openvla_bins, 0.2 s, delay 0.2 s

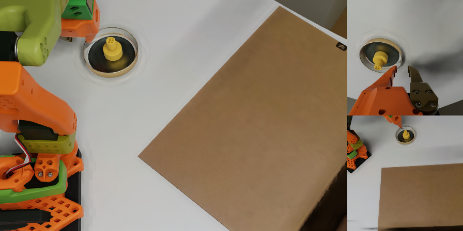R -127 -101 609, 2 20 98, -100 -4 3, 17. Camera 536, -1 -45 -89

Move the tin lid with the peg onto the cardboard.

128 130 132 127 128 128 34
